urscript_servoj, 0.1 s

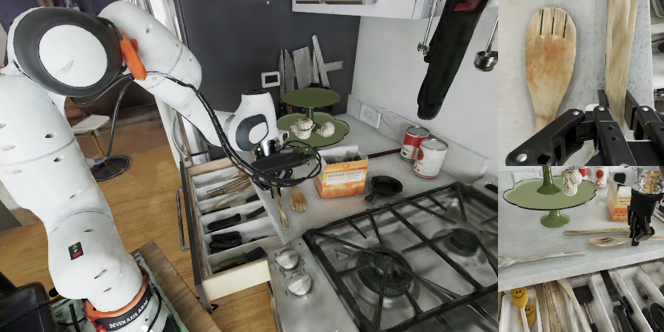R joints -7 2 7 -139 -10 145 -48, 502 -10 21, 4 -11 -99, -83 55 -10, 20. Camera 51 -484 584, 50 66 -56, 75 -65 -11
servoj([-0.1163, 0.0428, 0.1287, -2.4224, -0.1803, 2.5325, -0.8322])
rq_move(199)

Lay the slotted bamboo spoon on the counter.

servoj([-0.1167, 0.0704, 0.1267, -2.4058, -0.2057, 2.5628, -0.8281])
rq_move(255)
